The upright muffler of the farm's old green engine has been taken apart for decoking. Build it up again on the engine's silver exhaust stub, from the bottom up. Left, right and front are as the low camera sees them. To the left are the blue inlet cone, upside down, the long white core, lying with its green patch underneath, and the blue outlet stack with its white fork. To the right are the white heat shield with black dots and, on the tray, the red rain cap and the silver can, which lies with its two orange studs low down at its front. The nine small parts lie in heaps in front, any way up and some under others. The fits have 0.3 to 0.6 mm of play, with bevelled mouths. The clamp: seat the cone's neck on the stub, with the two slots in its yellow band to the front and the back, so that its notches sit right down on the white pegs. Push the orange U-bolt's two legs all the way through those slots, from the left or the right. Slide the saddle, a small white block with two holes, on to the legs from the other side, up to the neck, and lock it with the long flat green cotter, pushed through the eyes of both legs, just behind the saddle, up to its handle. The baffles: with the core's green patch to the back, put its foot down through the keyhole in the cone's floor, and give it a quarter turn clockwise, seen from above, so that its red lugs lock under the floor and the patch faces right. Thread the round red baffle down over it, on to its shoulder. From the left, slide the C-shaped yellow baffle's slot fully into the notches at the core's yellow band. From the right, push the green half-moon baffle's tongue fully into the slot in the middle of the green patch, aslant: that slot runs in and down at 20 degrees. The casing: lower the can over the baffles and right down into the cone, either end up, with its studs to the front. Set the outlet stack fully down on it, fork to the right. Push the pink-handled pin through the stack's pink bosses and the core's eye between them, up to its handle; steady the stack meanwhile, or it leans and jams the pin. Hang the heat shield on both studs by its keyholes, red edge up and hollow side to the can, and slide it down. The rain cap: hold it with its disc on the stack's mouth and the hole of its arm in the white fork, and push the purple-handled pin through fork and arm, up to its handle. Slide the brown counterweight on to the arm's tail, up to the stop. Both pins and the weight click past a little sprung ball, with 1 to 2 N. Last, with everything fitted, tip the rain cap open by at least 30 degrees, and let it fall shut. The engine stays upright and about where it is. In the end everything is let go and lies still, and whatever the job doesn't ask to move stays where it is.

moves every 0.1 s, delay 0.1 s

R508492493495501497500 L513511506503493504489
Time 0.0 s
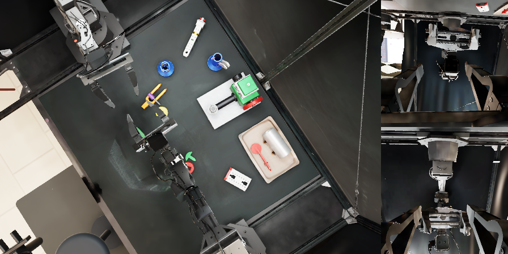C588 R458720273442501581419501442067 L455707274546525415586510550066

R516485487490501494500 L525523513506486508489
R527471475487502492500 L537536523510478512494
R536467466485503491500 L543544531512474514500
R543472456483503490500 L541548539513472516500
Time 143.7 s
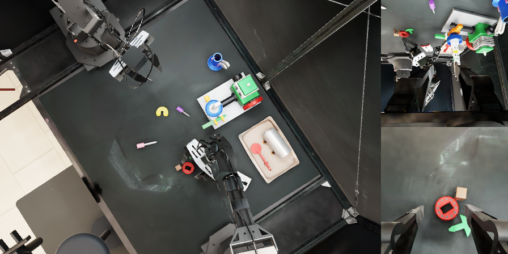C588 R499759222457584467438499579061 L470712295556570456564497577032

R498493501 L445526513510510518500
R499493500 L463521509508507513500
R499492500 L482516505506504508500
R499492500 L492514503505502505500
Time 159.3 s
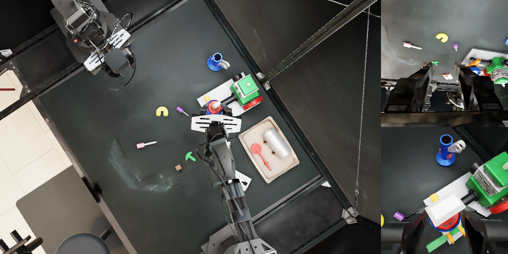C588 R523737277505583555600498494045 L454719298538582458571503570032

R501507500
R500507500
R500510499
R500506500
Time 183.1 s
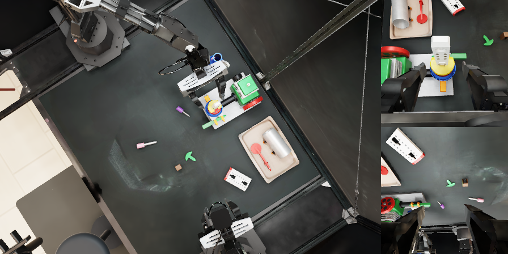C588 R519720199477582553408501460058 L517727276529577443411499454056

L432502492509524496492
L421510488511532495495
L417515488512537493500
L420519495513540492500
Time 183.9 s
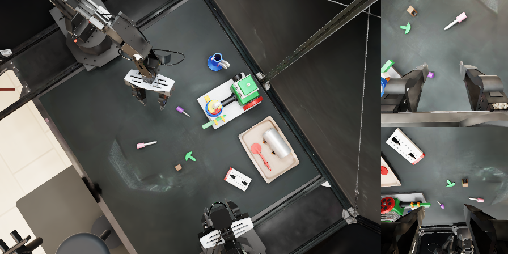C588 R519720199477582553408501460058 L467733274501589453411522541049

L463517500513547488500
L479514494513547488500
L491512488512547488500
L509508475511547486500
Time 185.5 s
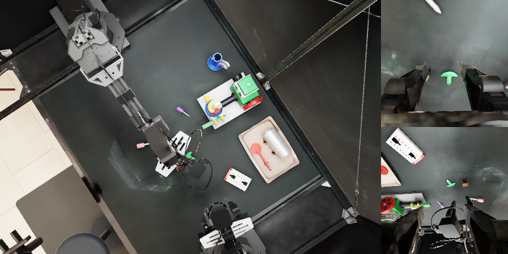C588 R519720199477582553408501460058 L487756236506600495551501586049

L501497492499503498500
L501497493499503498500
L500497492499502499500
L500499494
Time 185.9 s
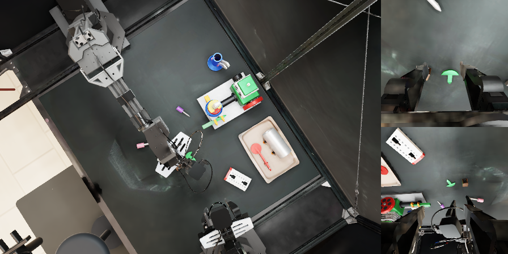C588 R519720199477582553408501460058 L487755235507600495552501585049

L500499497
hold
hold
hold
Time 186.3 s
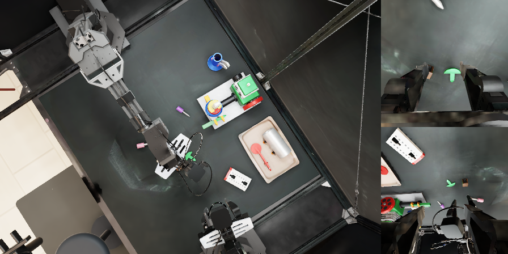C588 R519720199477582553408501460058 L487755234507600494553501585049

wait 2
L507504500
L514507499
L521511497
L528512498
L522508500
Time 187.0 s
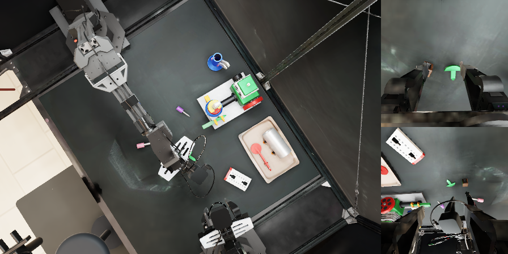C588 R519720199477582553408501460058 L490758232507600495554501584049

L519508500
L517508499
L515507499
L511507500
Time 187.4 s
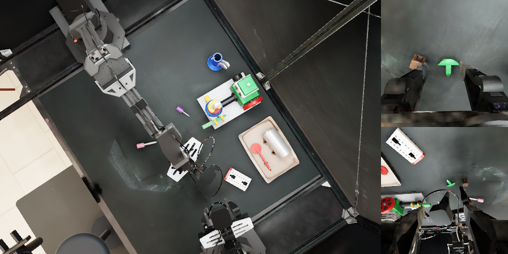C588 R519720199477582553408501460058 L497762231507600495554500584049

L509508501
L507508501
L506507501
L505506501
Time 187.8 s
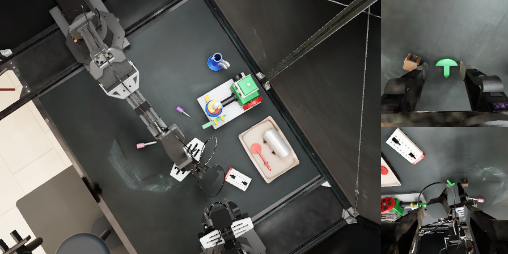C588 R519720199477582553408501460058 L498765231507600495554500584049

L505507501
L504505501
L503504502
L503503502
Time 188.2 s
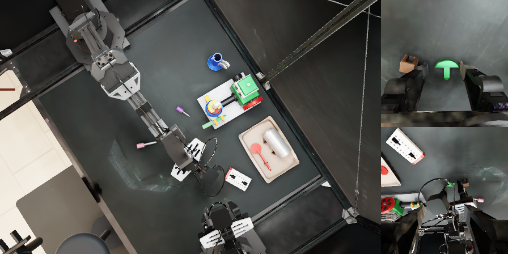C588 R519720199477582553408501460058 L498767231507600495554500584049

L503501502
L503501503
L503501503
L503501503
L503501503
L502501503
L502502503
L502502503
L502501503
L502501503
L502502503
L502502503
L502502503
L502501503
L502503503
L502506503
L501506503
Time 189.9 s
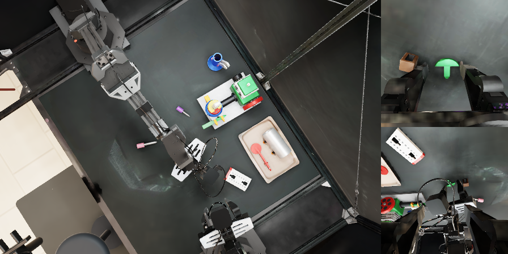C588 R519720199477582553408501460058 L499767230508599494554501584049

L500506504
L500506504
L500505504
L500505504
L499506504
L500505504
L499505504
L499505504
L499505504
L499505504
L499505504
L499505504
L499503504
L499502504
L499501504
L499500504
L499499504
L499500504
L499500504
L500500504
L500500503501500500460
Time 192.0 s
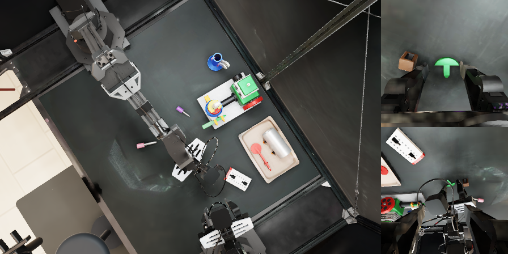C588 R519720199477582553408501460058 L499767231508600494553501584049

L500499502500500500460
L498499500500500500461
L498499500500500500461
L498499499500500500461
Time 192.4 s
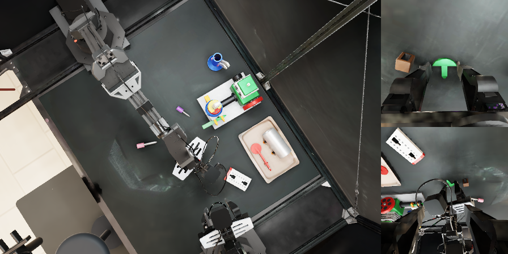C588 R519720199477582553408501460058 L500767232508600494553501585039

hold
hold
hold
hold
L499499498
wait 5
L500491499
L500483499
L504470496498497499490
L509457492495494497490
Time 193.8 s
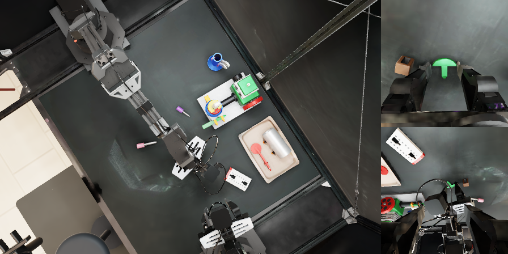C588 R519720199477582553408501460058 L498766233506600497552500585039

L521442487490483495490
L530435484486473494490
L537432487482464495490
L541431493481459497490
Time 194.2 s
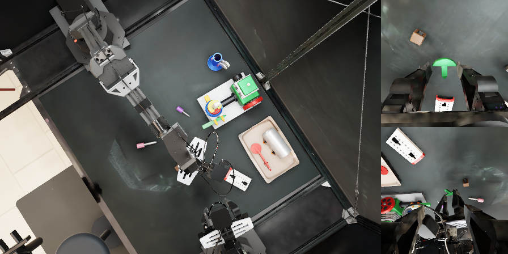C588 R519720199477582553408501460058 L504750228511599488525509596039

L541432500481457499490
L538435504481457500490
L534441508482457502490
L530444509482457503490
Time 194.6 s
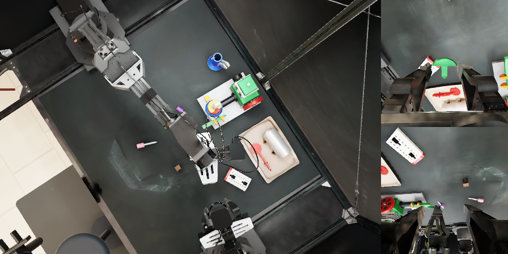C588 R519720199477582553408501460058 L516732228518596477469528591039

L528450514484457505490
L526455518484458507490
L523461521486458509490
L522467524487458510490
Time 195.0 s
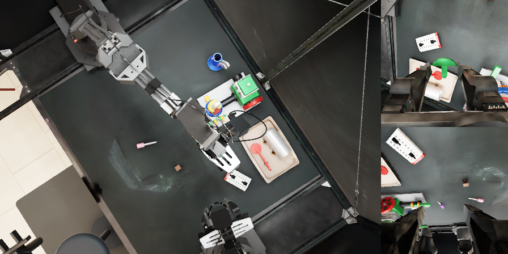C588 R519720199477582553408501460058 L525720233521594472423534555039

L519474526489458511490
L517481527490458512490
L515486529491458513490
L513491531492458514490
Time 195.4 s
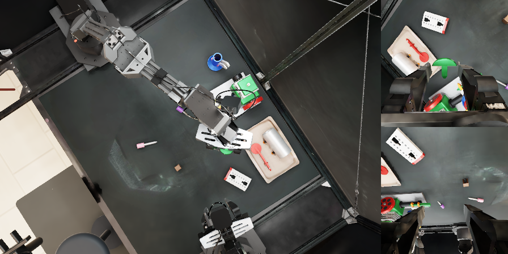C588 R519720199477582553408501460058 L530717241519594473402521502039

L510497532495460514490
L506505531497463515490
L502507523499474512490
L501504517499483508490
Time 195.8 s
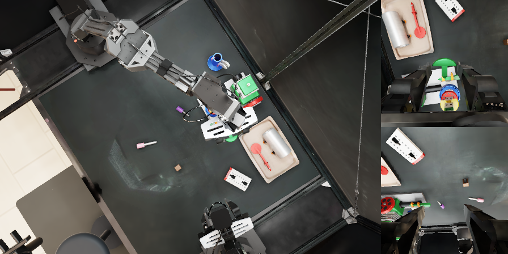C588 R519720199477582553408501460058 L533719251514596477410503457039

L500500511500492504490
L500497506500497502490
L500495504
L502494503
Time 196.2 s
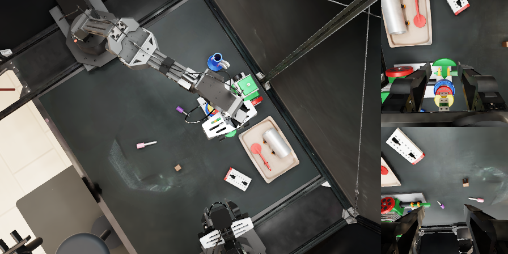C588 R519720199477582553408501460058 L533720253511597479412499452039

L503495502
L503494502
L503495503
L502496502
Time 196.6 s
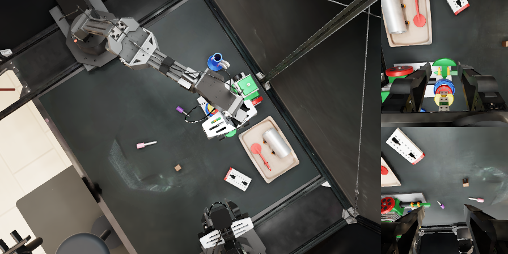C588 R519720199477582553408501460058 L533720253511597478413499451039

L501497501
L500498500
hold
hold
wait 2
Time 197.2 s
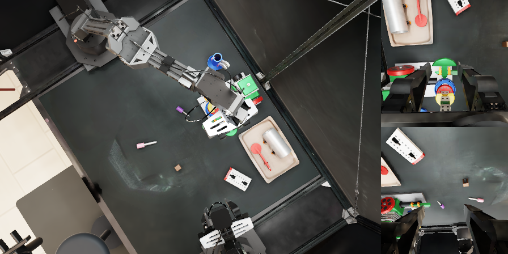C588 R519720199477582553408501460058 L533719254512597478413499451039

hold
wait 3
L498502504
L495504509
L492507515
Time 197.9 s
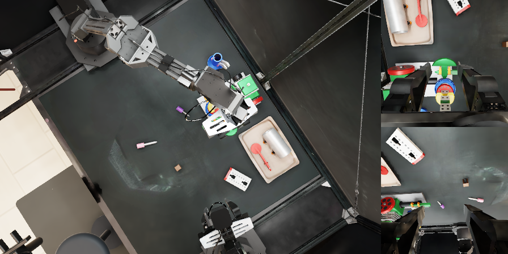C588 R519720199477582553408501460058 L533719255512597478413500451039

L490510518500502500490
L490510519
L491511516
L492510512
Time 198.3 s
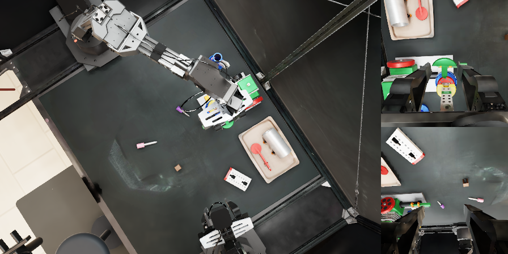C588 R519720199477582553408501460058 L530720261513596477413500451039

L493510510
L493510508
L494510507502501501490
L496508505
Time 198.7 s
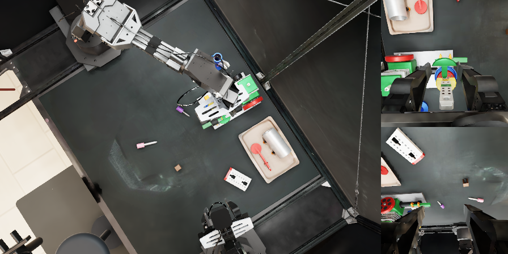C588 R519720199477582553408501460058 L528721264513596477413500452039

L496508505
L495509506
L496509506
L497508505
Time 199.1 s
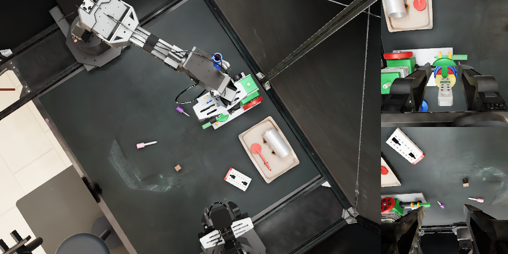C588 R519720199477582553408501460058 L527722265513596477412500452039

L497508503
L498507502
L499507502
L499507502
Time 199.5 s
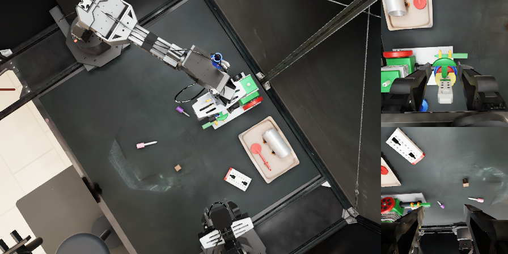C588 R519720199477582553408501460058 L527722266513597477412500452039

L499506502
L498507501
L499506501
L499504500
L499504500
L500503500
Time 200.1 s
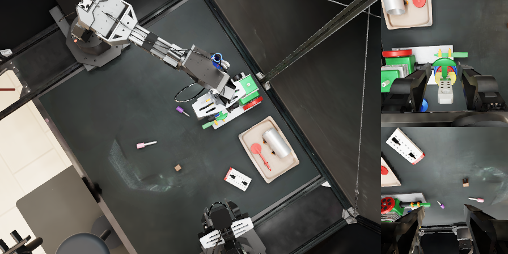C588 R519720199477582553408501460058 L527723266512597478412500452039

L500503500
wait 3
L500502500
L499502502
L498503504
L498501505
L497500506
